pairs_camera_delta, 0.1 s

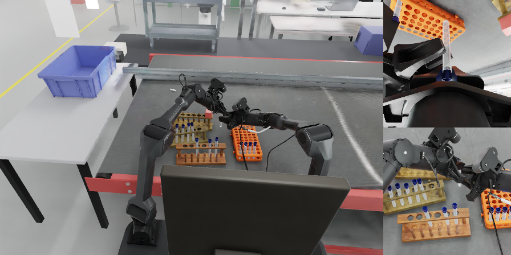R 147 -48 1216, -80 -9 59, -55 52 -66, 11. L 137 -84 1193, 61 26 75, -56 -53 63, 14. Camera 927, 0 -78 -63

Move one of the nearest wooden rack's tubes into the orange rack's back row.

R: position x=+1 y=-1 z=+2 rotation rx=-0.3 ry=+0.5 rz=+0.1 grip=-8 | L: position x=+1 y=+1 z=-1 rotation rx=-0.4 ry=+0.1 rz=-0.1 grip=+22
